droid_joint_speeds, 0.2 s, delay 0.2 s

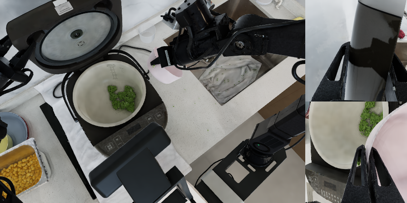R joints 17 75 -69 24 12 34, 349 -200 284, 54 45 -71, -8 -81 -58, 3. L joints -18 129 -129 -31 -60 1, 533 31 395, 20 -96 22, -96 -23 -16, 33. Camera 133 -14 774, 26 -21 -94, -63 -77 0

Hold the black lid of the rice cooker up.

[0.17, -0.26, 0.86, -0.23, -0.91, -0.64, 1.00, -0.24, -0.98, 1.72, -0.09, 0.35, 0.39, 0.33]
